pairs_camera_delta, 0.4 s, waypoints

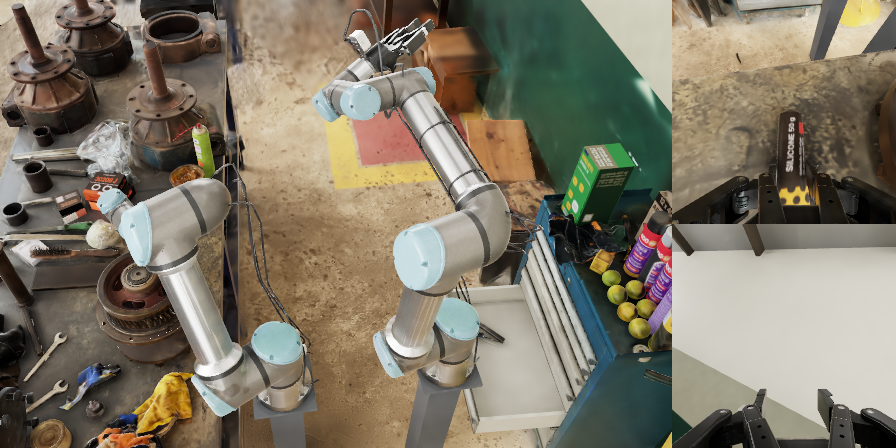R 207 -471 1438, 75 -65 9, 38 31 -87, 56. L -501 137 1850, 34 66 67, -7 73 -68, 33. Camera 2138, 0 -68 -73

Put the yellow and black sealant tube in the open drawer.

R: position x=+0 y=+0 z=+0 rotation rx=-0.1 ry=+0.0 rz=+0.1 grip=-1 | L: position x=+80 y=-157 z=-3 rotation rx=+0.2 ry=+1.1 rz=+2.8 grip=-33
